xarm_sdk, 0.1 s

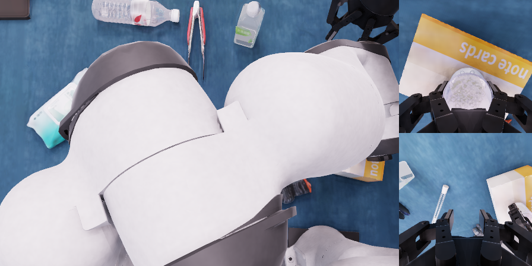R 448 -212 217, -26 15 -95, -51 -86 0, 40. L 284 -302 90, 1 -5 -100, -97 -23 0, 56. Camera 120 59 846, 19 1 -98, 7 -100 0
right.set_servo_cartesian([448.5, -212.2, 216.5, 180.0, 17.8, -30.5])
right.set_gripper_position(396)
left.set_servo_cartesian([284.5, -301.7, 90.0, 180.0, -2.7, -76.4])
left.set_gripper_position(556)

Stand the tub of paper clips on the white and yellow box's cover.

right.set_servo_cartesian([448.3, -212.2, 216.4, 180.0, 17.8, -30.5])
left.set_servo_cartesian([286.0, -304.7, 88.0, 179.7, -2.6, -76.4])
left.set_gripper_position(158)
